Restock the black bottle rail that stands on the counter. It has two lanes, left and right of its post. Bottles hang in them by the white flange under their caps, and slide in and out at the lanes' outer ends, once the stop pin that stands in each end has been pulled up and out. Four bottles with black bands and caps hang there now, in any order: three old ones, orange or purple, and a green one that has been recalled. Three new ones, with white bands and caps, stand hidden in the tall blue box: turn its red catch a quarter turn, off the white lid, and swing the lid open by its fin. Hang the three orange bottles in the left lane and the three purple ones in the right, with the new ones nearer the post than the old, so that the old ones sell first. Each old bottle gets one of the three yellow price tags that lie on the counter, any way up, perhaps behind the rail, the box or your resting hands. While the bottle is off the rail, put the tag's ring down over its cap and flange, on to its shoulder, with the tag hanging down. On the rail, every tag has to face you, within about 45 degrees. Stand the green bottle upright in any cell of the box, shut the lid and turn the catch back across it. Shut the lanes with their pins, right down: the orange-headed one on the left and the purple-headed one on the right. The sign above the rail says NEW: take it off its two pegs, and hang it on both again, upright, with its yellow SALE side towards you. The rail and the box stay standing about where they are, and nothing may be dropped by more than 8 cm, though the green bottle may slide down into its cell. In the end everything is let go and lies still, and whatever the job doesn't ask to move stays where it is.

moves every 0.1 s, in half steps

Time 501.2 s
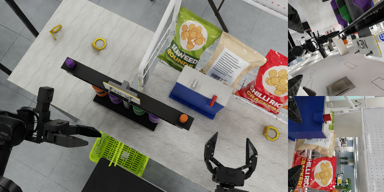C575 R571709281520504598598500480094e519685142 L470697269596483478476409466094e392681214

R504486479501498502460 L496492510509506507460
R509472459500496504460 L491484519519512514460
R518450429495490509460e549458412 L483470538536522524460
R518430410493484509460e573436386 L477466549546530531468e423442615
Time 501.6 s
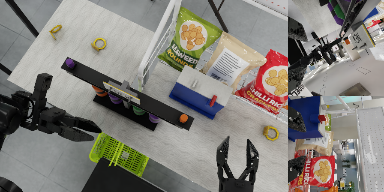C575 R573701271515506599599506485054e524679132 L468693274594500465482414453056e386677224

R511416413484474509470 L471462556552534535485e419418630
R502416423477468512481 L465470552551536537494
R497408451468464507490e617432444 L466474553552536536500
R489418474458462505500e654450484 L465476556552536535500
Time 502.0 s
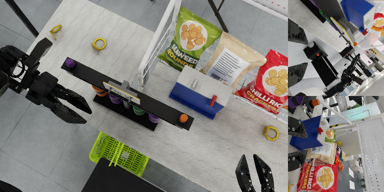C575 R572686258489527596598517506031e545666119 L461687285578538450487433427046e373658248

R483428501459468500500 L464478559550536535500
R489438520463476494500 L463482561551534537500e477370584
R485450532464482492500 L464484563551534537500e484362570
R489456541466488491500 L462486564549532538500
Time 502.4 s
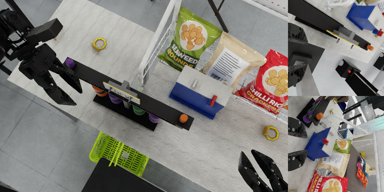C575 R567677261475553581596521516030e579659134 L454683299551573455481459411046e370633264

R483466546463492490500 L464490570548532536500
R472474547467492488500e645300590 L466490573548532536500
R492492527475500491500e587324552 L469494546525516524500
R510510513478510494500 L478498544525516522500
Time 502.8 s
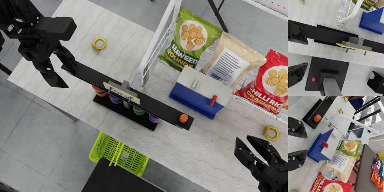C575 R563673269477570568597519514030e603633152 L448682311527592471470480407046e373605271

R495504519476508490500 L486502534520512516500
R485494532473508488500e516548639 L486492549528518521500
R474486535477502488500e509536638 L488498533519512514500
R474486541472508481500e504500646 L492492538521514515500
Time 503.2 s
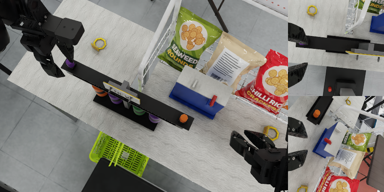C575 R562673273488583555599512503030e606635173 L446681319514598485463491408046e377596273

R478492544466516477500 L488496553528518521500
R477498534473514483500 L492494547525516518500
R485498521484510487500 L495496530515510511500
R496500510492506492500e500468526 L499500513507506506500
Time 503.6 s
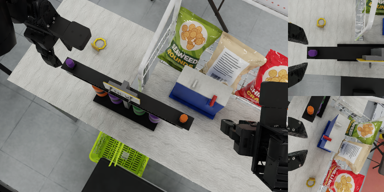C575 R558672279502591541600501493030e604632193 L444680327503600498455500411046e381591275

R497500503e502480506
hold
hold
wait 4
L499524498
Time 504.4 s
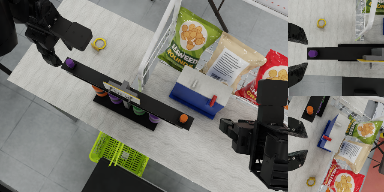C575 R558672279503591541600500492030e605630194 L444681328503600499454501411046e382591275

L497548497
L495556493
L497550493
L498528494497498499464
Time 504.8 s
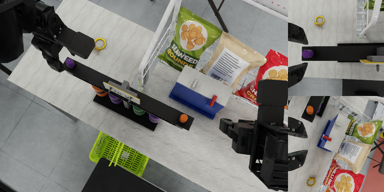C575 R558672279503591541600500492030e605630194 L444690327503600499454500411043e382593277

L498510496497500499464
L498502501500500500471
L496500502500498500488
L498500501500498500491
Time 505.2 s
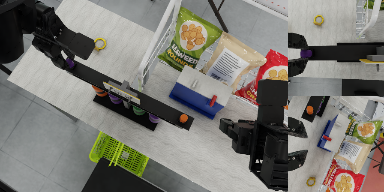C575 R558672279503591541600500492030e605630194 L444691327503600499454500411019e382594277

L498502501500498500491
L498502501500500500491
L498476501
L498452501
L501440497
L505438496499498498490
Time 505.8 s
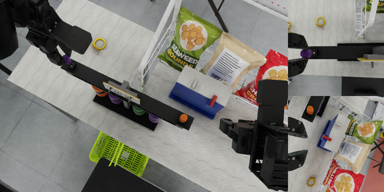C575 R558672279503591541600500492030e605630194 L444682327503600498454500411019e380593275

L522458469489494489490
L536476448483492481490
L550498418477494473490
L560510401473494466490
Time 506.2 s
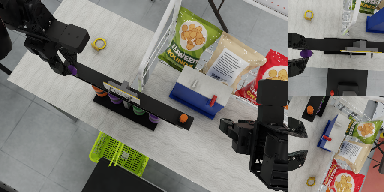C575 R558672279503591541600500492030e605630194 L451678314518597485459494409019e376600272

L562528395472496464490
L560536401476500464490
L562548402478504464490
L576556402480504458490
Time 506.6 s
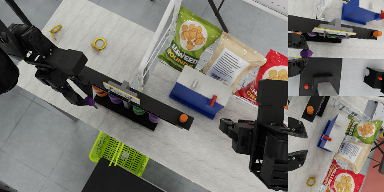C575 R558672279503591541600500492030e605630194 L463687294541586469456489411019e370633265

L567566413482504462490
L568572419482504464490
L570580425484504463490
L572584430485504465490
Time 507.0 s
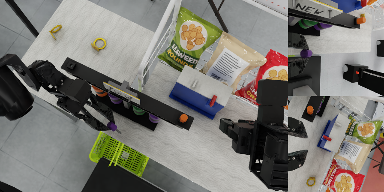C575 R558672279503591541600500492030e605630194 L478702278561568460451493413019e372655252

L578586438483502466490
L587582448485500465490
L593580458485498465490
L598576465485496465490
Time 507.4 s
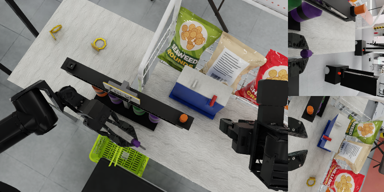C575 R558672279503591541600500492030e605630194 L496719269576546454449498414019e382672244

L593564478487494469490
L587554485486494473490
L561546496490494482490
L538542497493496490490
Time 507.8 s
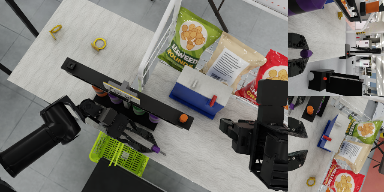C575 R558672279503591541600500492030e605630194 L511730266584529454452500412019e397683239

L516536502
L506534499
L501518502
L502504499
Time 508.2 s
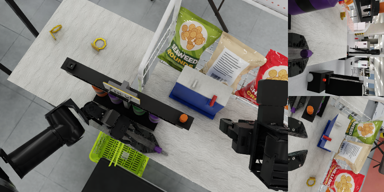C575 R558672279503591541600500492030e605630194 L512735266585528455453499412019e401685239

hold
hold
L501498502502500499521
L501498502502500499521
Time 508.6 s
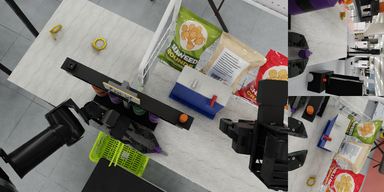C575 R558672279503591541600500492030e605630194 L512735266585528455453500412027e400685239

L493474505500500500517
L484448509500498500508
L463436511502484495524
L449440507501470493523
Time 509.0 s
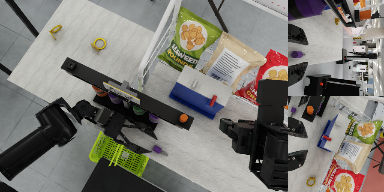C575 R558672279503591541600500492030e605630194 L508725268589526462460501408049e393681234

L427450507499456492518
L416452516498446490508
L408466528495442489500
L409470541497440488500
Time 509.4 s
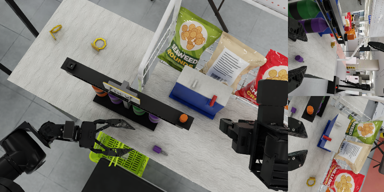C575 R558672279503591541600500492030e605630194 L492715273599517499499503400061e380671213

L411480555496440491500
L413486561496442491500
L417492570501442491500e538492414
L419498576501444491500e543502432
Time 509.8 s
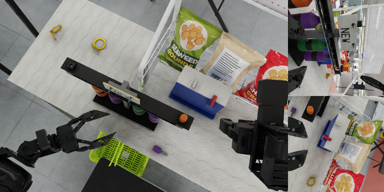C575 R558672279503591541600500492030e605630194 L475712287591510540540500409061e383667195

L420506584501444491500
L423510589501446493500
L436512584504454494500e526522500
L446512577507460495500e515524515
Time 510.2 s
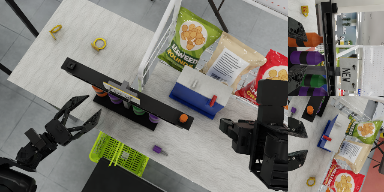C575 R558672279503591541600500492030e605630194 L460713305570504571571499430061e391670190

L467514551504472498500
L481510532504482498500
L489504515502492499500e490504517
L496502506e481496517
